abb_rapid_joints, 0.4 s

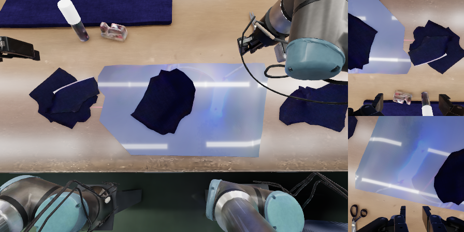R joints 79 -106 111 -114 -84 -25, 480 -243 327, 35 4 -93, -24 97 -4, 30. L joints 73 -127 112 -104 -82 -16, 371 373 422, 50 -1 -87, -2 100 -2, 87. Camera 77 -2 756, 38 0 -93, -1 -100 0
T_ROB_R: MoveAbsJ [78.6,-106.3,110.6,-114.4,-83.5,-24.6], vmax, fine, tool0;
T_ROB_R: g_MoveTo 30.0;
T_ROB_L: MoveAbsJ [72.9,-127.1,112.1,-103.9,-82.1,-16.5], vmax, fine, tool0;
T_ROB_L: g_MoveTo 87.5;

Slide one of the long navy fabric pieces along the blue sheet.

T_ROB_R: MoveAbsJ [93.9,-81.5,99.7,-117.7,-87.8,-33.2], vmax, fine, tool0;
T_ROB_R: g_MoveTo 29.8;
